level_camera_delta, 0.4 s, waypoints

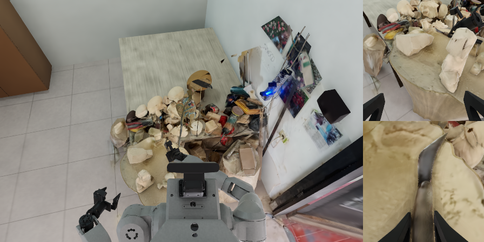R -98 1476 706, -34 76 56, 86 1 51, 26. L -401 1252 361, 34 43 84, 92 1 -38, 89. Camera 1487, -1 83 56, 100 1 0

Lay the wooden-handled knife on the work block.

R500499500500500500518 L500500500500500500501
